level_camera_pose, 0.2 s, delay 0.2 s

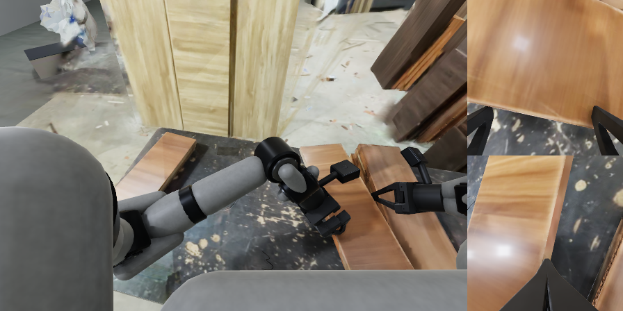R 350 482 327, -52 69 50, 86 42 30, 0. L 216 485 277, 60 80 0, 29 -22 -93, 89. Base. Camera 608, 0 72 70, 100 1 0
R587621332448569550586542530000 L554621319560580500529478407089 B500500500

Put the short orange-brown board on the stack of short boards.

R577621336448569551586540533000 L544622322560580501533477408089
